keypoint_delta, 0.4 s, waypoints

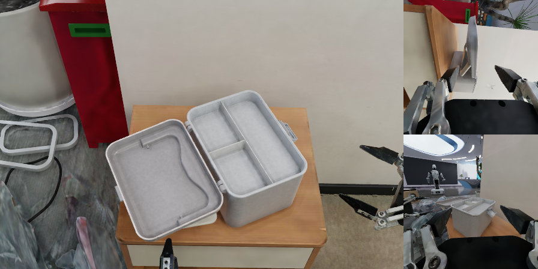R 254 633 408, -87 -3 49, 49 -7 87, 101. L -35 710 296, 1 -1 100, -9 -100 -1, 74. Camera 1263, 2 80 60, 100 -2 0

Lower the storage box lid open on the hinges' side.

R500500500498501496502500504 L501493489499495499499504500
